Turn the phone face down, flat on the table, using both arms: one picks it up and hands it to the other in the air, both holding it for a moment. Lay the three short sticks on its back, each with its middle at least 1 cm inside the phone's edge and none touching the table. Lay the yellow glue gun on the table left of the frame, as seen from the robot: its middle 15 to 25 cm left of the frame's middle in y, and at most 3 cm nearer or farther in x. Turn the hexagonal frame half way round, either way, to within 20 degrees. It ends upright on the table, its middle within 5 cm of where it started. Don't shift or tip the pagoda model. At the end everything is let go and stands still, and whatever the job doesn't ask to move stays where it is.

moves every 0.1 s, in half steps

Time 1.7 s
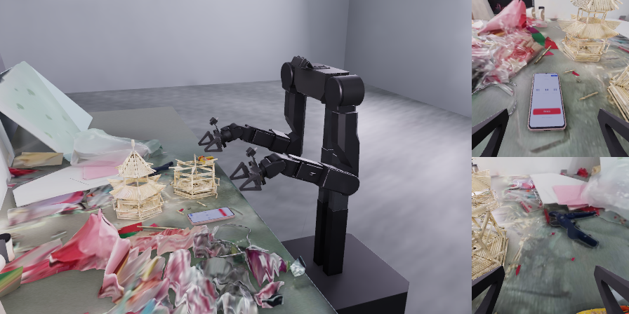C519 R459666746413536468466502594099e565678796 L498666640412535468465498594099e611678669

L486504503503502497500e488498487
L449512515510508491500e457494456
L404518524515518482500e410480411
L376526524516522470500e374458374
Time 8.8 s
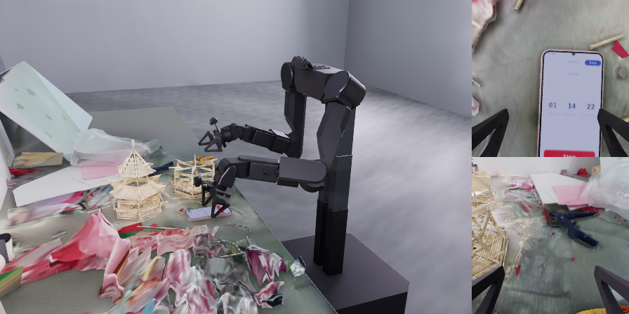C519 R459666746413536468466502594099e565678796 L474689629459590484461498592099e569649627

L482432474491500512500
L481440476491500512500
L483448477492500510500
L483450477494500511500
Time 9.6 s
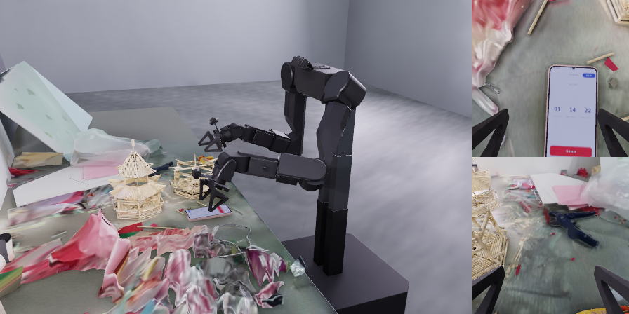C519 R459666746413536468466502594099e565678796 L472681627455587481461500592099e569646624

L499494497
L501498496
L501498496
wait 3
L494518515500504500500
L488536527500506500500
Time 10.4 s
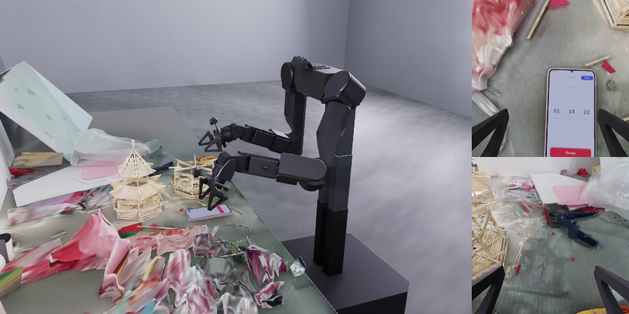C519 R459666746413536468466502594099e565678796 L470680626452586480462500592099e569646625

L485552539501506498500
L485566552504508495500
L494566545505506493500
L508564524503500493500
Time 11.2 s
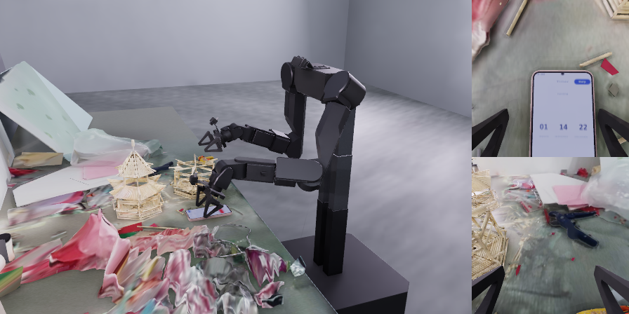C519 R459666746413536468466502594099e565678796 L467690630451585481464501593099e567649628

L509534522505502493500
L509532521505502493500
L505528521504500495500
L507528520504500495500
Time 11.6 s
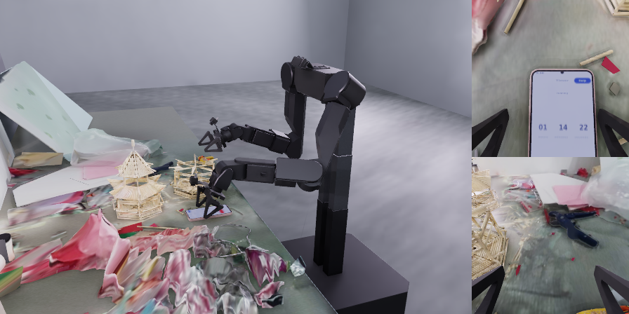C519 R459666746413536468466502594099e565678796 L467690630451585481465500594099e567649629

L507528522504502495500
L507526522504502495500
L504522517
L504512508
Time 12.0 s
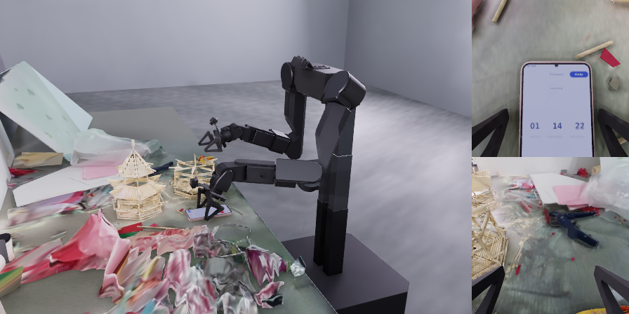C519 R459666746413536468466502594099e565678796 L468693632452586483465500594099e567650630

L501504503
hold
hold
L500502500500500500465
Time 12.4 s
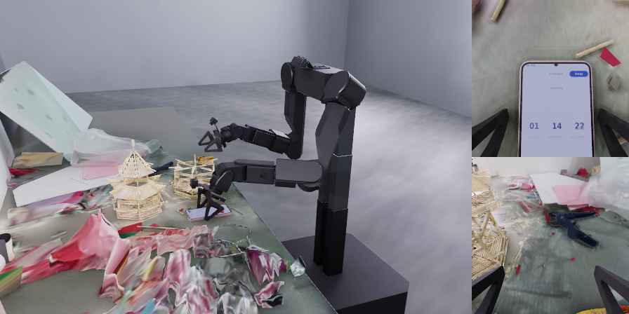C519 R459666746413536468466502594099e565678796 L468694632453586483465500594092e567650630

L502502501500500500465
L500502500500500500478
L500500500500500500486
L500486500500500500486
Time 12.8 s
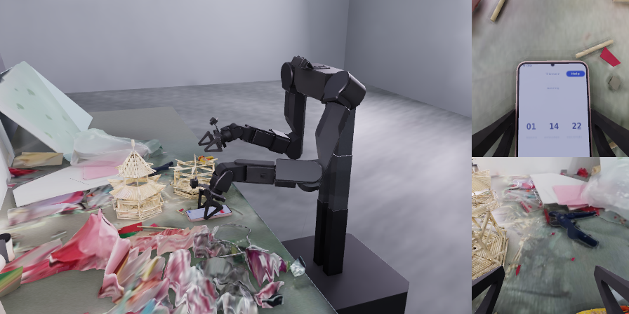C519 R459666746413536468466502594099e565678796 L468694633453586483465500594079e567650630

L500470500500500500486
L498450499
L493434495
L488442491495502507490
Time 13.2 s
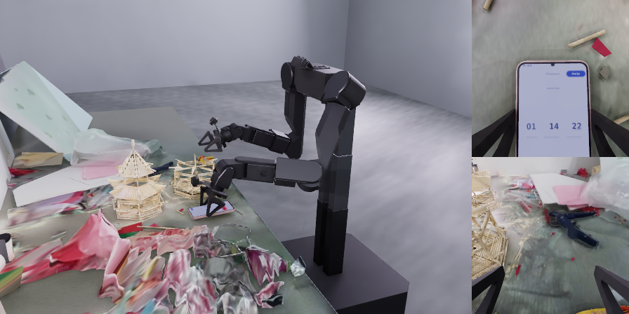C519 R459666746413536468466502594099e565678796 L470692636456589486465498594079e567650630

L485450482493500508490
L485458477493500508490
L484458479495500509490
L484458479495500509490
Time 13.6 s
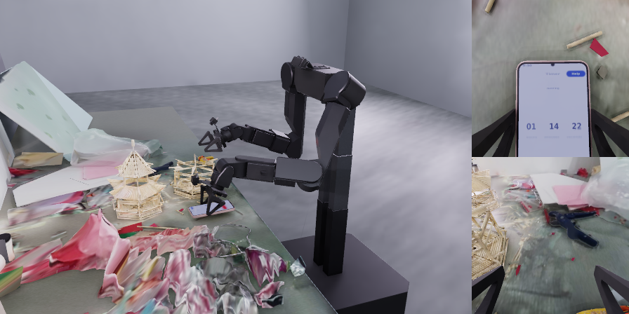C519 R459666746413536468466502594099e565678796 L470691636456589485465499594079e567650629

L484458479495500509490
L487466482495500507490
L492482493
L499496497
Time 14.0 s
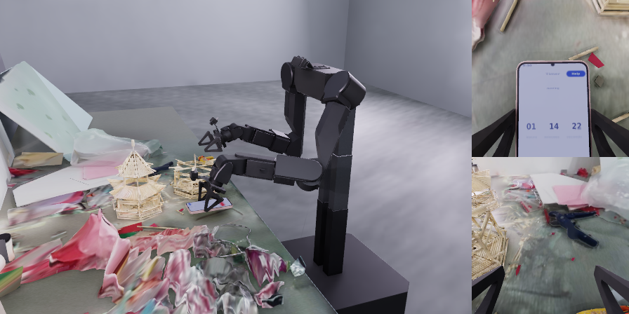C519 R459666746413536468466502594099e564678796 L468686633454587483465500594079e566648628

hold
hold
R504488482491494490500 L501480503507498505490
R511476466484488481500 L504464508514496507490
R510442444471480474500 L507444522535492522490
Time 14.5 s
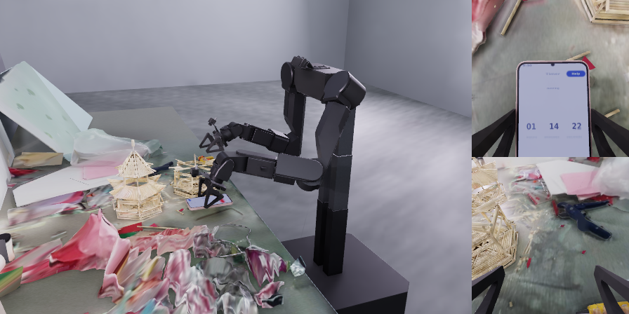C519 R462667741421546459460514591099e561678794 L468681635449586489464491593079e568649628

R514422424460474466500 L512440530550488532490
R512416417458474463500 L523444534556484534490
R515424414457472460500 L528454540556484532490
R517434410457472460500 L520446548558486534490
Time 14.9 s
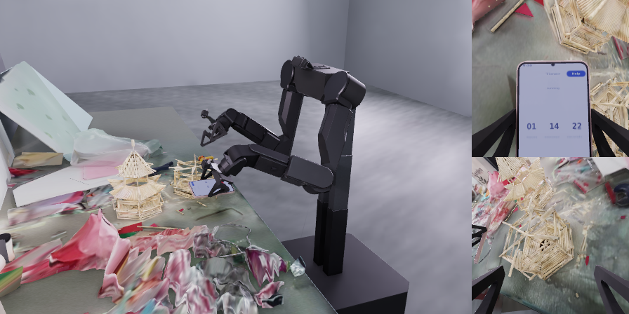C519 R466653724449550430453552571099e548677783 L471668639431571511461450578079e577657632

R517444410460474459500e433484456 L512438560559490537490
R517458404459472455500e437480463 L514440559561488538490
R519470403465466457500 L518444549561486536490
R514478401462470454500 L521446546560486533490
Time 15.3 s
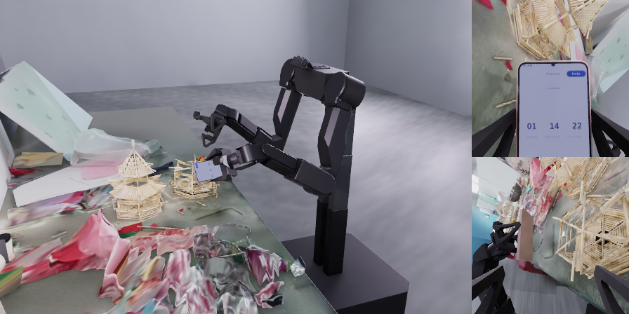C519 R471644706481537409463583542099e538674773 L473655648414542528474416547079e582667646

R514480388459470450500e470482438 L519442546560486533490
R514492390459468450500e471480453 L518444543556488534490
R506512398468468454500 L518452539551488530490
R512518400468472454500 L515472527538492518490
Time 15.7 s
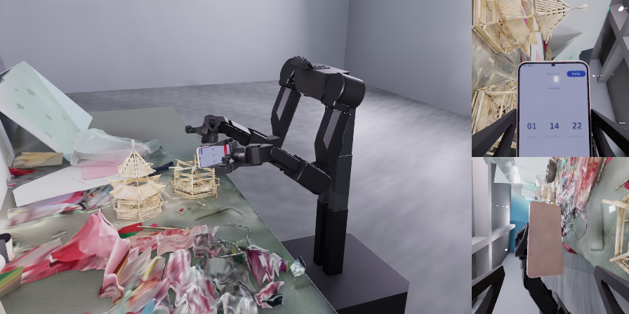C519 R474641685510510401488599509099e533671762 L475643655405512530492401514079e582675665

R518512400467472456500e493484446 L511482521527494512490
R522510429483484472500e491492484 L507496511517496506490
R521520455503496493500 L507506511509500504490e517504500
R520506480 L505512510e521504489
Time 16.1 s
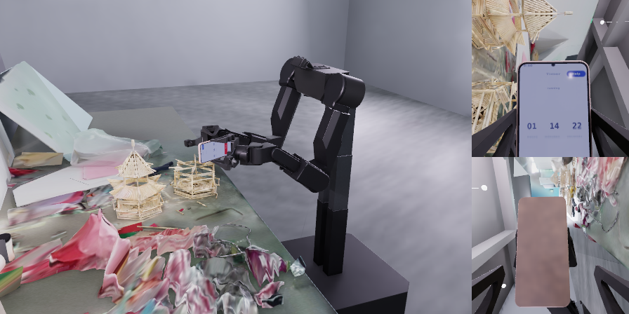C519 R478642672520496402504600497099e533669756 L476639656404503528498400504079e582676670

R511504493e502502507 L508520507
R506500496e497502507 L505516508
R507500498 L504514512
R499502504 L503510510
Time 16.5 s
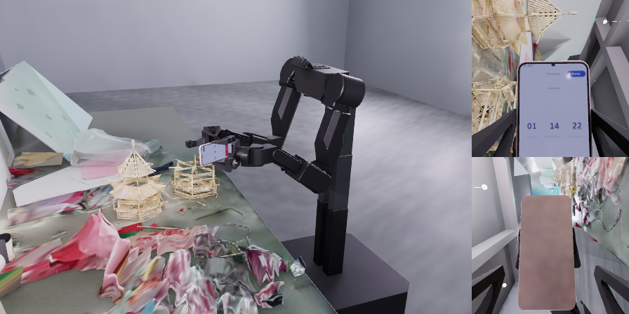C519 R479642671520496402504600496099e533669756 L476641656404504527497400505079e583676669

R499502504 L501504509
R499502504 L500502504
hold
hold
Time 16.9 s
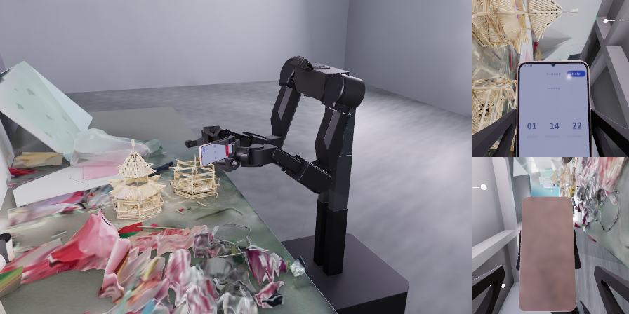C519 R479642671520496402504600497099e533669757 L477641656404504528497400504079e584676669

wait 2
R512498492500502500500
R522494482500504500500
R534492472498504499500e508506507
R537486463e504504508
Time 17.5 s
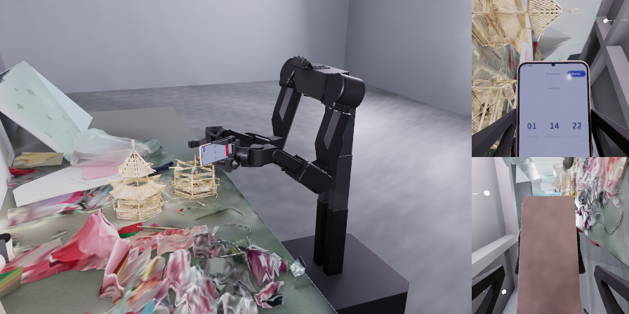C519 R483641668516495401504600496099e534670757 L477641656404504528497400504079e584676669

R537496471
R516500487
R510500491e486500520
R508496490e477496528
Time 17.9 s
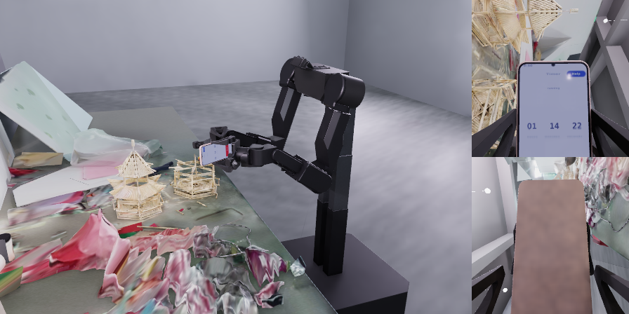C519 R487641664517495402505600495099e534670759 L477641656404504528497400504079e584676669

R503504499505500504465
R496498500501502503465
R501492496499500502479
R500496496500498500486 L498496499
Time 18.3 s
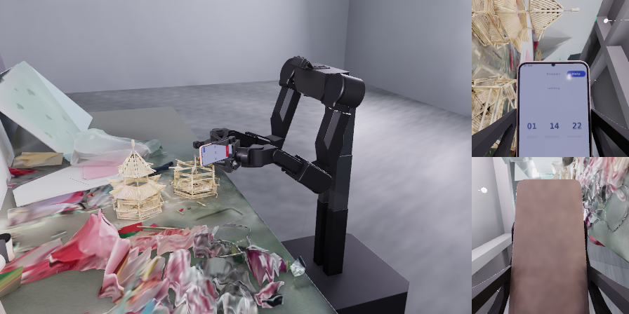C519 R486641665516496401503600497078e532670761 L477641657404504528497400504079e584676669

R500496496500498500486
R500496496499500502486
R500494496
R501496496
R501496496
R501498498
hold
L500500500501500498522
L500500500501500498522
L500498500500500500517
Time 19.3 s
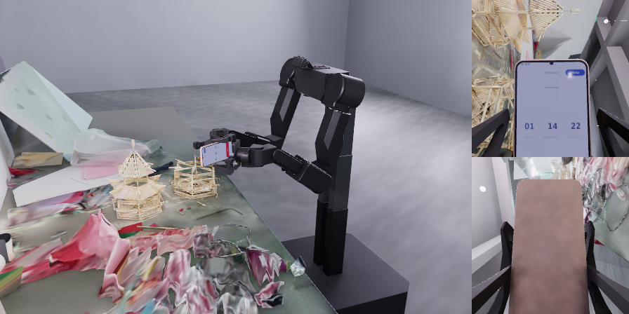C519 R487642664517497402503600497078e532670761 L477641657404505528496400504098e584676669

R497498501
R497498503
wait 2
L518500481
L538500461
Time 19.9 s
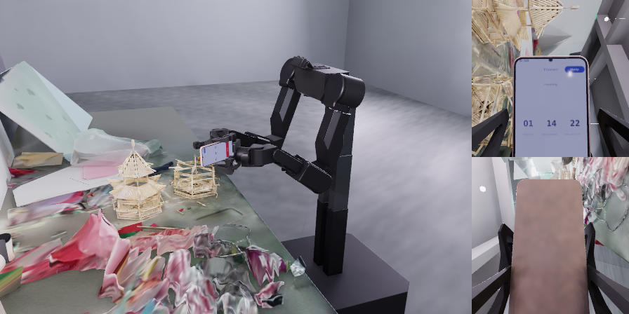C519 R487642664517497402503600497079e532670761 L478640657405504531497400503099e586676667

Re482496521 L563508445476504495500
Re477494528 L580524430452508486500
R515516495509490516490 L587538439441512482500
R521520484509486527490 L583534454441516482500
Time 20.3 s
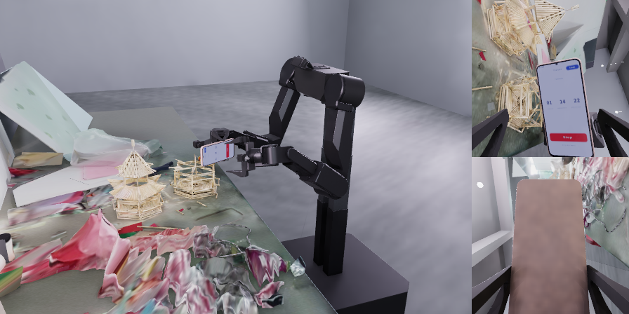C519 R488642664520499402496600498079e528669764 L492643645408520534492407535099e598672650

R540532468512476541490 L584536465443518481500
R546548464516470553490e434464522 L583536461442516483500
R550560463519468556490e427458518 L586536459442516483500
R546566464521468559490 L585538461445518482500
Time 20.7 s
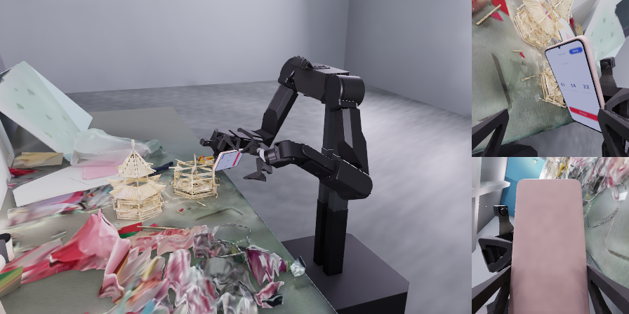C519 R498649657536521409454589503079e517662766 L507648638416543532491430571099e616662634

R544566463519468556490 L586538459443516481500
R539568463520470555490 L585536457443514481500
R528570466518470556490 L586532458445516482500
R521576467518470556490 L584526452444516483500
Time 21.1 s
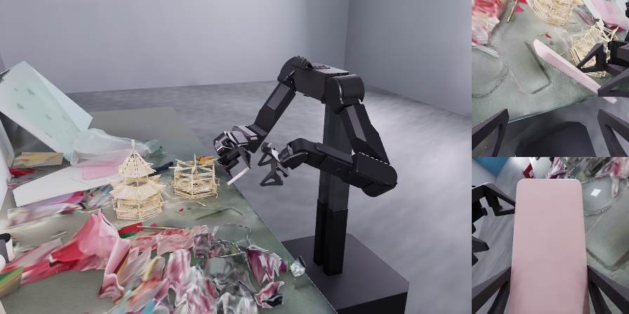C519 R504663651539551423419558498079e508654761 L523654631425563520496466594099e633649624

R513580466518470554490 L579522448446514484500
R517574461517468551490 L574520455450514485500
R518568462515470551490 L556512463464510489500
R517562466512472547490 L541508475476506491500
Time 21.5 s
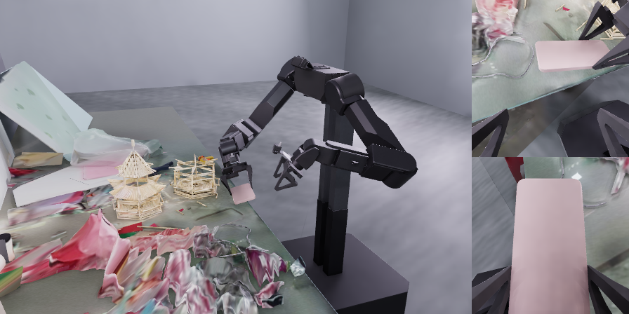C519 R505678645526575439404520483079e502644752 L535658624432574506504496600099e644637620

R514558475511476538490e483452453 L519500484486502497500
R512554479511478532490e489456455 L511500493
R507552488507486522490 L507498494
R512550490502494507490 L507498494
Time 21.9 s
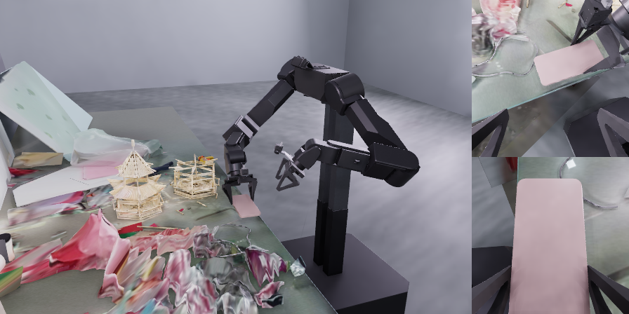C519 R505687642515583447404498471079e500638744 L536658623433574503504499600099e646636619

R510550497 L507498494
R511544500500500494490 L504498495
R511532498498500493490
R515526499500500494490
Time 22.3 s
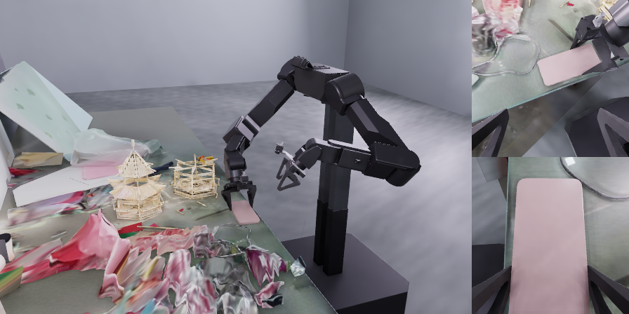C519 R505693642514584447405497470079e501638743 L537658622433574503504500600099e646635619

R516516497500500494490
R516514497498500493490
R513514500498500493490
R513514500500500494490
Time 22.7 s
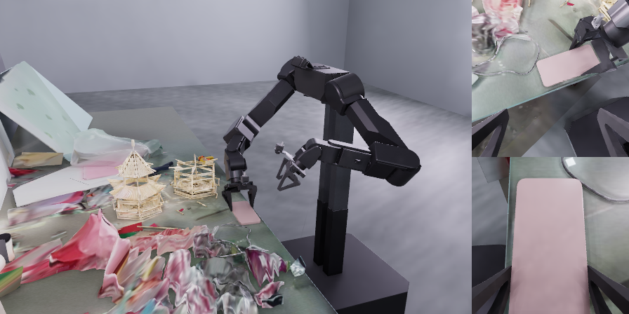C519 R505693641514584447405497470079e502638742 L537658622433574503504500600099e646635619

R513512500
R513512500
R509512504
R507510503
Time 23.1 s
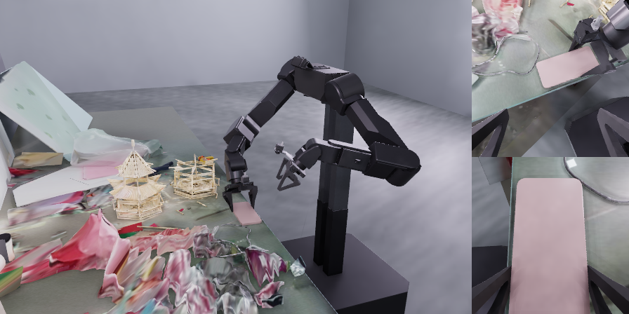C519 R506694641516583446405499470079e502638742 L537658622433574503504500600099e646635619

R505508504
R503506503
R503508503
R503506503
R503506503
R503506503
R503506503
R503506503
R503506503
R503506503
R503506503
R503506503500500500522
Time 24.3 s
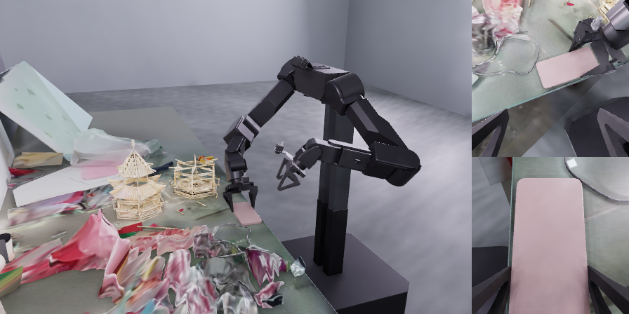C519 R506694641516583446404499470080e502638742 L537658622433574503504500600099e646635619

R503506503500500500522
R503506503500500500518
R503504503
R501504503
